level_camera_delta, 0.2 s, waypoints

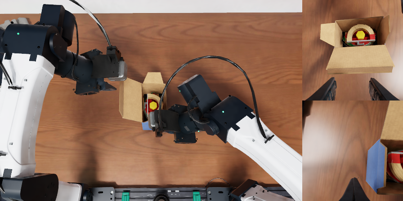R 41 634 136, -57 82 -4, -6 0 100, 0. L -102 523 243, 56 82 8, -1 11 -99, 36. Camera 795, 0 94 34, 100 0 0

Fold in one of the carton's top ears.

R476513503499505497500 L474521497505501482492
